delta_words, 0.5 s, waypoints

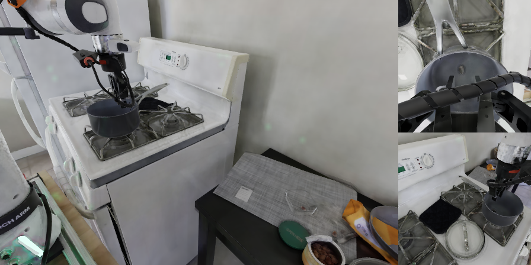R -267 273 643, 2 100 -2, 58 -3 -81, 36. Camera 404, 1 52 86, 100 -2 0

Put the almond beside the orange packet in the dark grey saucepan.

R right 78 up 57 near 35 tipaway 1 ccw 1 tipleft 2 close 1
